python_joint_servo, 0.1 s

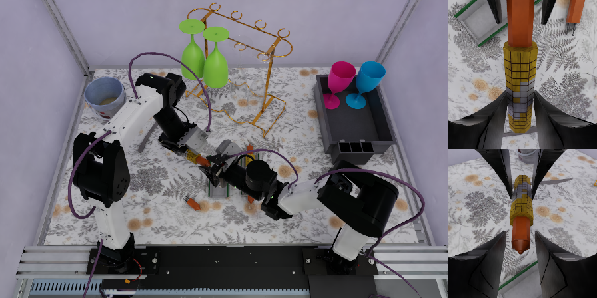R joints 57 97 32 63 1 0, 249 74 139, 56 83 -4, 83 -56 1, 34. L joints -21 108 96 -85 27 106, 299 144 129, -25 -38 -89, -82 57 -1, 30. Camera -173 11 945, 50 1 -86, 1 -100 -1
right.servo_j([1.000, 1.700, 0.562, 1.094, 0.022, -0.003])
right.gripper.move(0.034)
left.servo_j([-0.361, 1.893, 1.684, -1.484, 0.477, 1.858])
left.gripper.move(0.030)

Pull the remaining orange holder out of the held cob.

right.servo_j([1.005, 1.692, 0.561, 1.088, 0.031, -0.003])
left.gripper.move(0.015)
